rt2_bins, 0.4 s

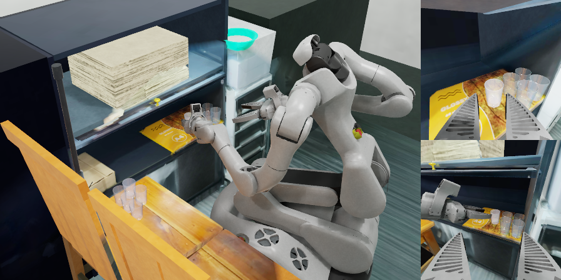R 336 -252 167, 92 2 -38, 2 -100 -1, 119. L 558 -217 98, 52 -75 -41, -82 -57 0, 57. Camera -221 1463 1256, 31 -76 -56, -93 -38 0

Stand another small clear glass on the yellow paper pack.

0 128 128 128 128 128 128 2 120 162 132 130 129 152 134
